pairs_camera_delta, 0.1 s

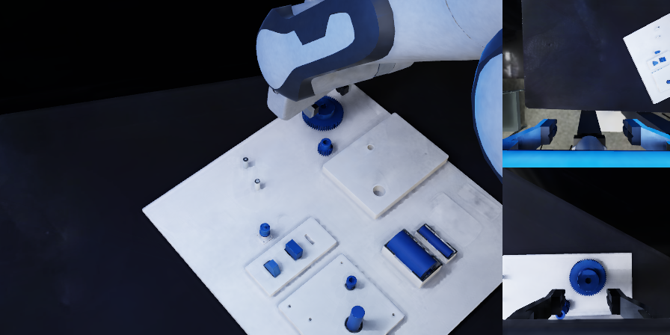R 110 -101 901, 2 55 83, 77 -54 33, 50. L -269 136 443, 1 59 81, 97 -19 12, 78. Camera 750, 0 -56 -83

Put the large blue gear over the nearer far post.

R: position x=-2 y=+0 z=+16 rotation rx=-0.1 ry=-1.8 rz=+0.0
